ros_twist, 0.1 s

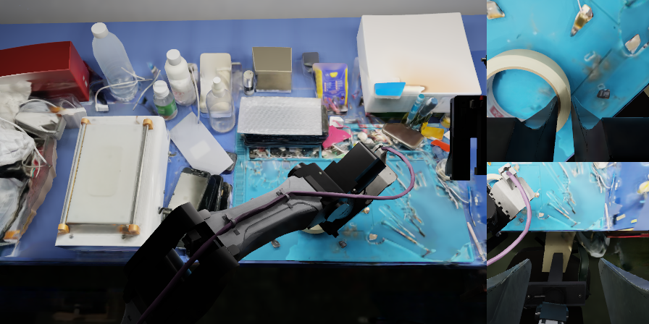R 276 -282 316, 48 -1 -88, 0 -100 0, 70. L 300 -127 33, 25 -33 -91, -81 -59 -1, 13. Camera 4 -1 867, 45 5 -89, 2 -100 -5

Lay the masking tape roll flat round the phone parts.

right_twist: {linear: {x: 0.006, y: 0.010, z: -0.035}, angular: {x: -0.32, y: -0.26, z: 0.21}}
right_gripper: {position: 0.029}
left_twist: {linear: {x: 0.007, y: -0.012, z: 0.080}, angular: {x: -0.07, y: -0.05, z: -0.01}}
left_gripper: {position: 0.000}
